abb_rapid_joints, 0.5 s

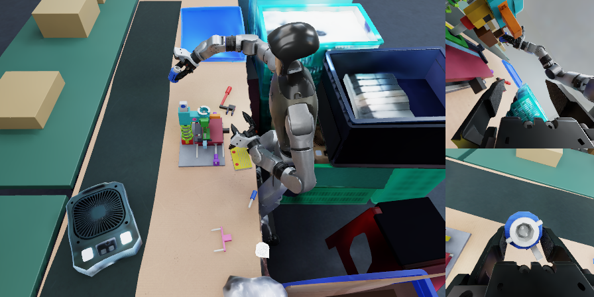R joints -54 -72 37 27 66 34 16, 411 -298 143, 79 13 -60, 23 -97 9, 46. L joints -2 40 -53 -21 -76 -8 -28, 163 -42 123, 42 -88 22, -54 -5 84, 69. Camera 260 737 948, -3 -61 -79, -100 5 0
T_ROB_R: MoveAbsJ [-54.2,-72.1,37.5,26.7,66.2,34.5,16.4], vmax, fine, tool0;
T_ROB_R: g_MoveTo 45.9;
T_ROB_L: MoveAbsJ [-1.6,40.5,-53.0,-21.1,-75.8,-8.4,-28.4], vmax, fine, tool0;
T_ROB_L: g_MoveTo 69.3;

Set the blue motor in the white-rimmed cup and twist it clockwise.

T_ROB_R: MoveAbsJ [-55.1,-71.4,37.4,23.9,63.3,29.2,18.5], vmax, fine, tool0;
T_ROB_R: g_MoveTo 1.3;
T_ROB_L: g_MoveTo 70.0;
